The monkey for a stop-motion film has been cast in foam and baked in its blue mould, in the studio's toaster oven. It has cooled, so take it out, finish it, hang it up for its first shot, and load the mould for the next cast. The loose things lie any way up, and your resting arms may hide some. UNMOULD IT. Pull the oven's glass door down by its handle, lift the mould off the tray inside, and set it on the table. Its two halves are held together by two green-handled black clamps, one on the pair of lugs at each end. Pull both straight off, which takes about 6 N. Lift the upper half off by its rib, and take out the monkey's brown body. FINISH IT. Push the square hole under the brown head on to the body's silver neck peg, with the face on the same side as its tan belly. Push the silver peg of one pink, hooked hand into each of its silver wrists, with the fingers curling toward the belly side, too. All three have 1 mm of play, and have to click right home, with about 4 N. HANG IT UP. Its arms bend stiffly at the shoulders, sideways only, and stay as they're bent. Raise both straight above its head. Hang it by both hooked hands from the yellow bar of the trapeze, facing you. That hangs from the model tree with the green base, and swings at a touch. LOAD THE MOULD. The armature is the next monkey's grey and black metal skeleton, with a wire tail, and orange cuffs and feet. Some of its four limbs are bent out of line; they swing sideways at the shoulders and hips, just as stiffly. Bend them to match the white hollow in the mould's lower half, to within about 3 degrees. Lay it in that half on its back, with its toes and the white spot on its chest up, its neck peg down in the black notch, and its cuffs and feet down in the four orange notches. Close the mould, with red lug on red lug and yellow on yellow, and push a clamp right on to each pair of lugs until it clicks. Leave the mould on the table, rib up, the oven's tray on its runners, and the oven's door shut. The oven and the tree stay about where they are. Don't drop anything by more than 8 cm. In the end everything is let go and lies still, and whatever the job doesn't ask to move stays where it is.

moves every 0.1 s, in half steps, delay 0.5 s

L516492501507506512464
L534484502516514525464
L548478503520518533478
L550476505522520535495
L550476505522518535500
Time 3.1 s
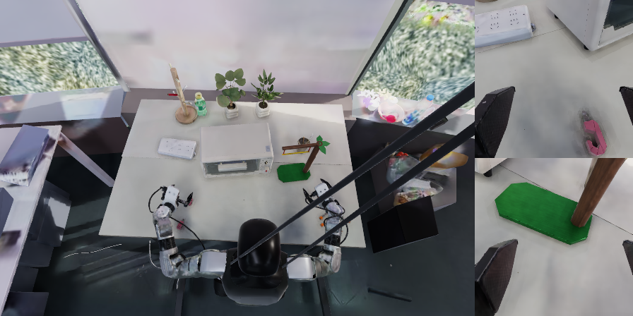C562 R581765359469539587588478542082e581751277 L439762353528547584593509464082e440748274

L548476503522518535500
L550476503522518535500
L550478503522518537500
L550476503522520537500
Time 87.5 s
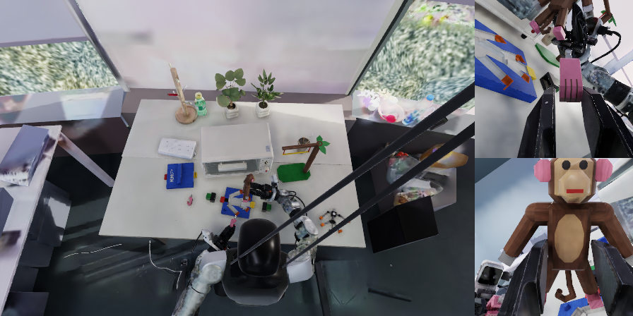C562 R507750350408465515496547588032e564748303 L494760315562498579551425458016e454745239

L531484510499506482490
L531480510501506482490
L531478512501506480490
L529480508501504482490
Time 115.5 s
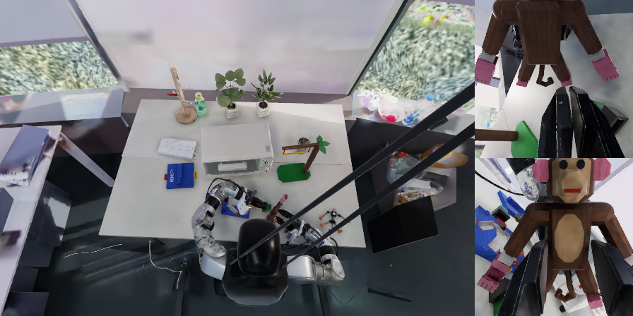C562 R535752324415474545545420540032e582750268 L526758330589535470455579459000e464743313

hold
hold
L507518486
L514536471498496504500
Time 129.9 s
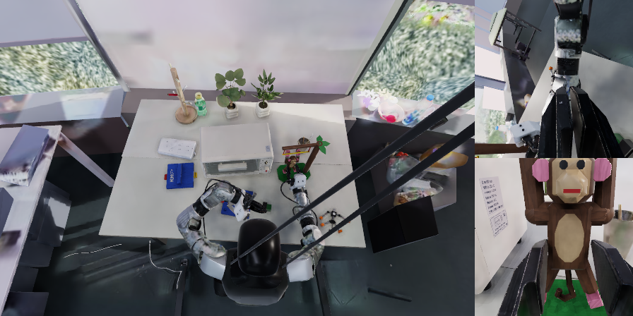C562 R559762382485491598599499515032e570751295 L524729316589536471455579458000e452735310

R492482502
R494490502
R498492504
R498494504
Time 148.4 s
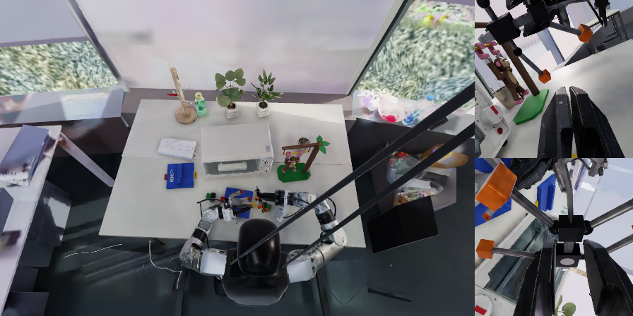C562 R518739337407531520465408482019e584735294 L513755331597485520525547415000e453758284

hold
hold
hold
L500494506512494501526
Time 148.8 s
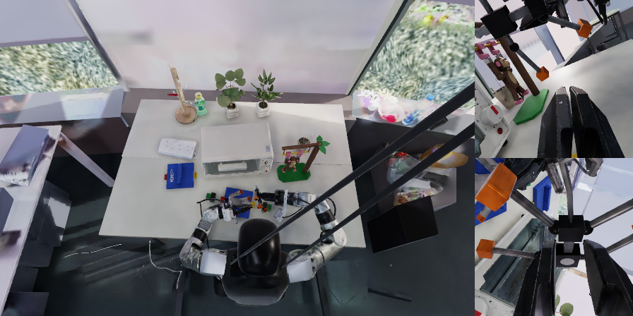C562 R517738337407530520467407482019e584735295 L513755331597485520525547415000e453758284

L501486512526488502526
L501482514538484506518
L501480516543482507500
L501478518543482507500
L501478518543482507500
L499478518543480507500
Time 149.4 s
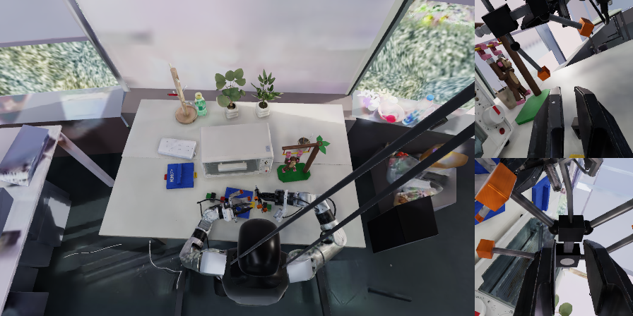C562 R517737337406529520467407482019e584735295 L513755331596484522527549417016e453758284

L499478516542480505500
L501478516542482505500
L501478516543482507500
L501480518543482507500
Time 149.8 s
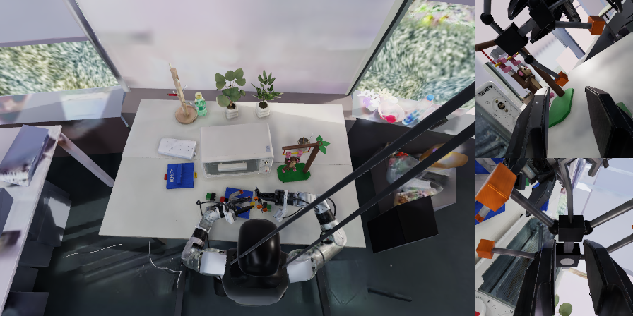C562 R517737337406529520467407482019e584735295 L513752334594482528533567433026e454759284

L499480518541480508500
L501480516541482508500
L501482516541480508500
L501480516543482507500
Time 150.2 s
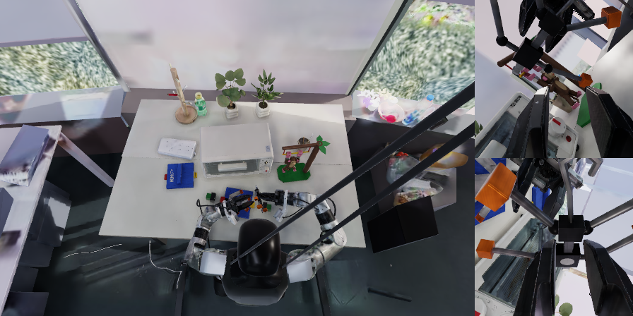C562 R517737337406529520467407482019e584735295 L513748337591477534537582456026e457761285

L501480516541482508500
L501480516541482510500
L503480516541482508500
L503488510526488506500
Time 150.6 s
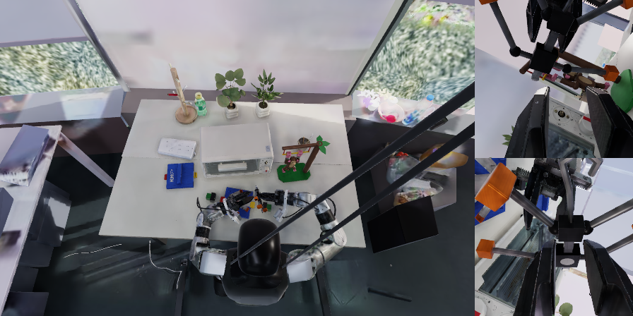C562 R517737337406529520467407482019e584735295 L513745340588471538538590481026e461762286

L502498504512494505500
hold
hold
hold
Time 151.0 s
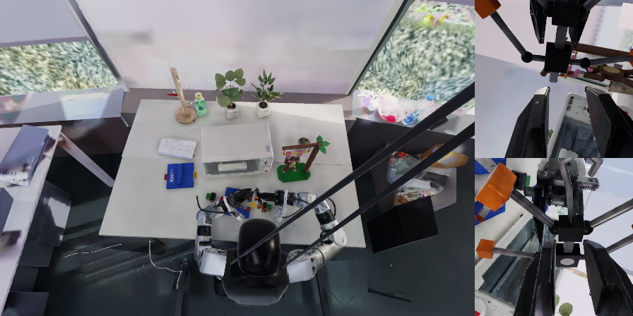C562 R517737337406529520467407482019e584735295 L513741342585465540536593504026e464763287

hold
hold
L512490501500502498500
L522482503
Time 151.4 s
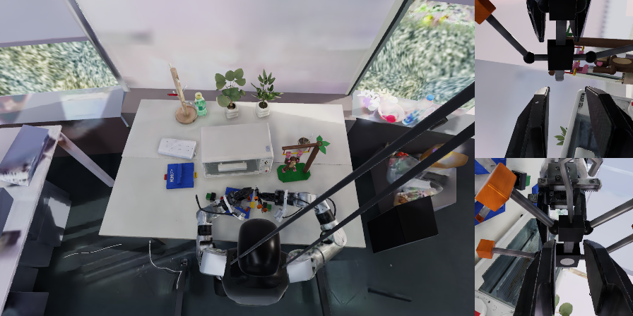C562 R517737337406529520467407482019e584735295 L513740343584463540533593517026e466763288

L524482505
L518484505500502498500
L516488505
L510492503
L510494503
L510492503
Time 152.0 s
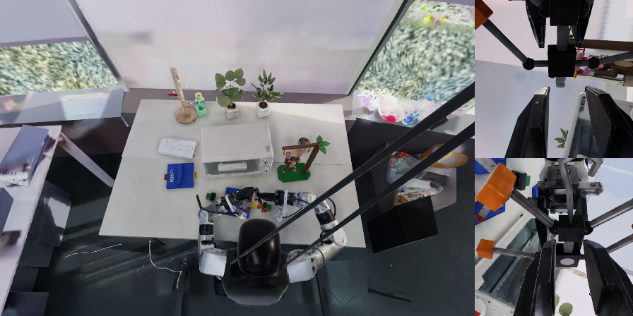C562 R517737337406529520467407482019e584735295 L515739344584462540533593517026e467763289

L508494504500502498475
L506496502500502498475
L506498500500502500487
L504498498500502500489
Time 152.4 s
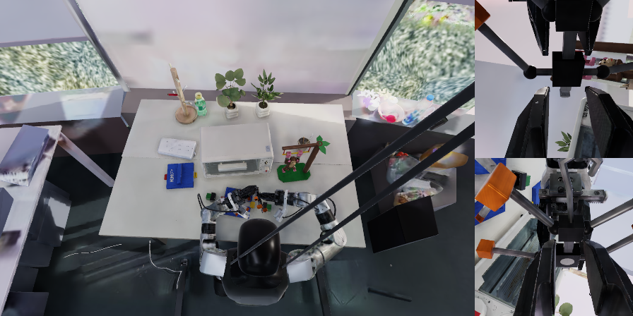C562 R517737337406529520467407482019e584735295 L518737344584462540534593517026e468763290

L504498498500502500489
L506498498500502500489
L504498498
hold
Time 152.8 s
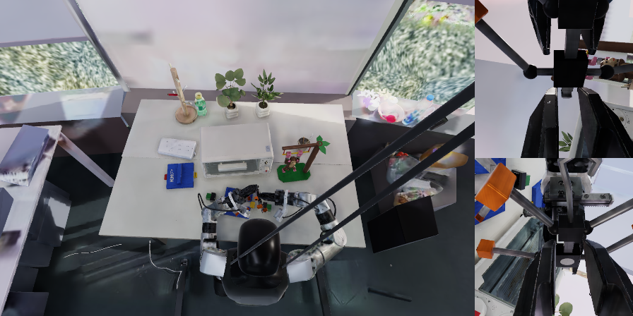C562 R517737337406529520467407482019e584735295 L518737345583462540534592517013e469763290

hold
hold
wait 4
R498500500502498500514
R500500500502498500506
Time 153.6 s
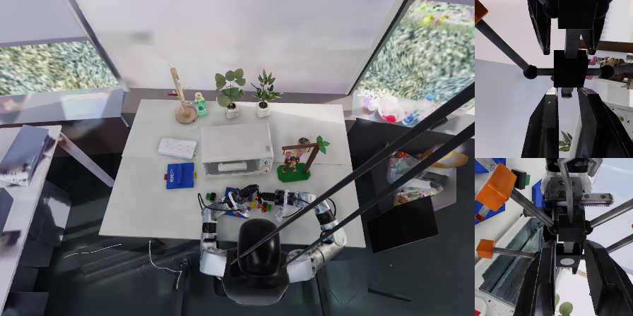C562 R517737337406529520467407482019e584735295 L518737345583462540534592517013e469763291

hold
R502500504 L494500506500496500493
L492500506500498500493
L494500506500498500493
L496502504
R502498502498496498500
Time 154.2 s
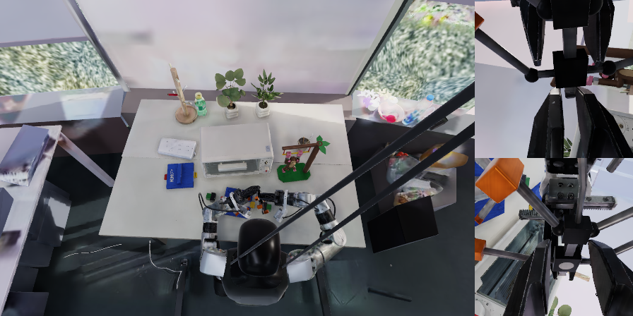C562 R517737336406529519468407481026e584735295 L520737344584462538534592516008e469763291

R502498500496492498500
R502502496492486496500
R502504494490484497500
R500504494492490498500
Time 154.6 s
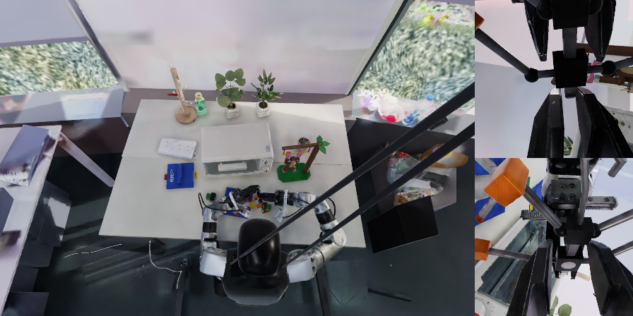C562 R517737336406529519467407481025e584735295 L519736345584462538534592517008e469763291

R500506494494494500500
R498504496
R498502496
hold
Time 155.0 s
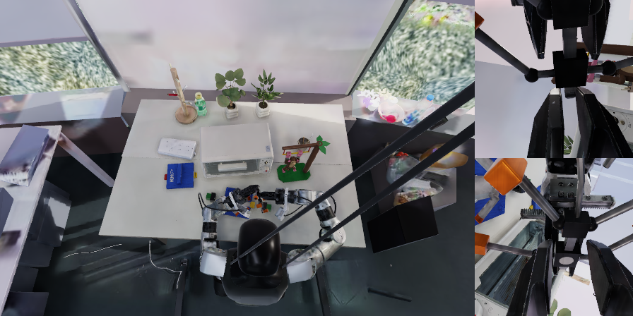C562 R517737337406530516467408481025e583733297 L519736345584462539535592517008e469763291

hold
hold
hold
hold
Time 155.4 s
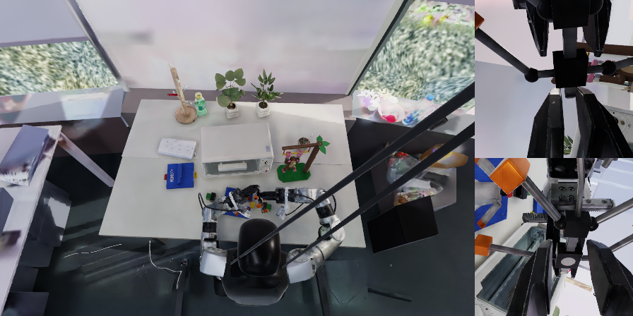C562 R518737337406532511467407482025e582732298 L519736345584462539535592517008e469763291

R500500498496504498500
R502498498492508494500
R502498498488510493500
R502500498488510493500
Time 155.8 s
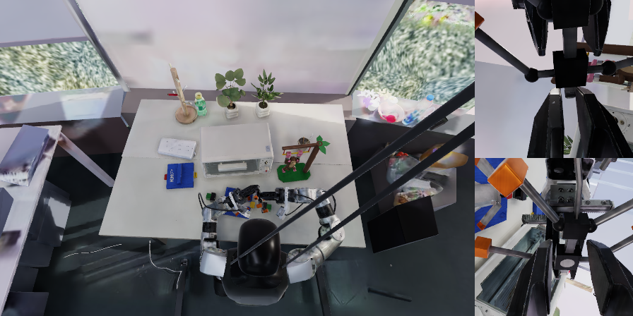C562 R518737336406531510467407483025e582732298 L519736345584462539534592517008e469763291

R500498498492506496500
hold
hold
hold
hold
